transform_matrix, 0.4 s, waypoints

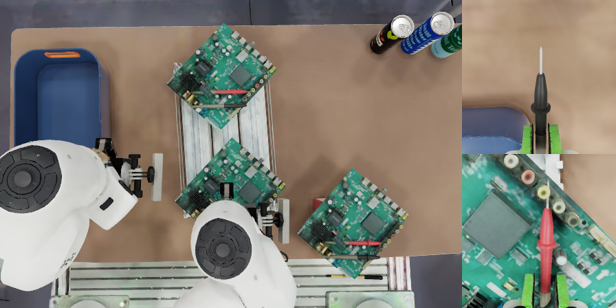R 357 4 109, 0 -2 -100, -100 0 0, 19. L 443 237 169, 0 8 -100, -100 1 0, 11. Camera 455 0 846, 4 -1 -100, -1 -100 1
right matrix: -0.003 -1.000 0.003 0.357 -1.000 0.003 -0.022 0.004 0.022 -0.003 -1.000 0.109; gripper: 0.019
left matrix: -0.008 -1.000 0.001 0.443 -0.996 0.008 0.084 0.237 -0.084 0.000 -0.996 0.169; gripper: 0.011

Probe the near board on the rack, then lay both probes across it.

right matrix: 0.012 -1.000 0.003 0.359 -1.000 -0.012 -0.027 -0.009 0.027 -0.003 -1.000 0.162; gripper: 0.024
left matrix: -0.008 -1.000 0.000 0.425 -0.996 0.008 0.084 0.201 -0.084 0.000 -0.996 0.166; gripper: 0.000
